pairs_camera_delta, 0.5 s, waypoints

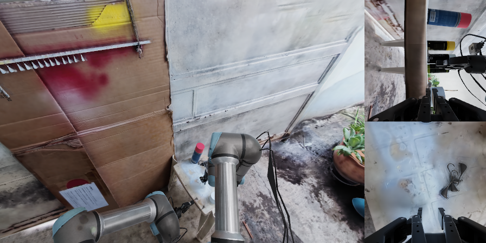R 189 464 1375, -5 72 69, 95 -17 25, 33. L 70 586 1296, 82 -34 46, 8 -72 -69, 7. Camera 1371, 0 -68 -73

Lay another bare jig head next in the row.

R: position x=+22 y=-15 z=+24 rotation rx=-2.9 ry=+25.1 rz=+25.8 grip=+1 | L: position x=+0 y=-9 z=-10 rotation rx=+0.1 ry=+0.0 rz=+0.0 grip=-7
